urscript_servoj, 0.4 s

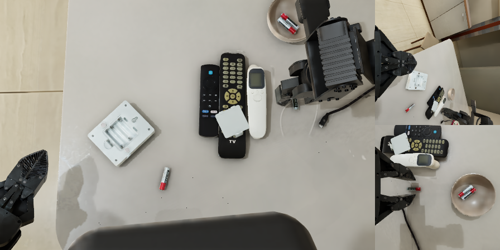R joints -80 -58 105 -106 -143 38 -58, 354 -230 28, 0 0 -100, 10 -99 0, 39. L joints 80 30 18 -146 14 1 -7, 225 224 126, 80 -36 -47, -45 -89 -9, 0. Camera 147 5 869, 18 -3 -98, -1 -100 2
servoj([-1.3887, -1.0081, 1.8301, -1.8420, -2.4953, 0.6663, -1.0048]) # right
rq_move(162) # right
servoj([1.3913, 0.5266, 0.3125, -2.5473, 0.2357, 0.0210, -0.1162]) # left
rq_move(255) # left

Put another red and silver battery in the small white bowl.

servoj([-1.3497, -0.9919, 1.8139, -1.8118, -2.4667, 0.6667, -0.9875]) # right
rq_move(161) # right
